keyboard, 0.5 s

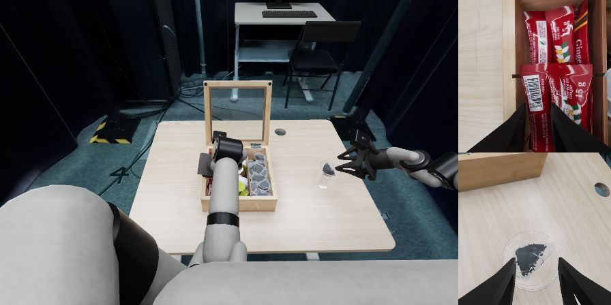R 342 525 464, -63 64 44, 40 -21 89, 39. L -57 584 481, -18 87 47, 98 21 -2, 23. Base. Camera 653, 0 72 70, 100 0 0

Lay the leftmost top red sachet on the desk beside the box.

R> d1 r28 s5 L> f10 s6 k1 x1
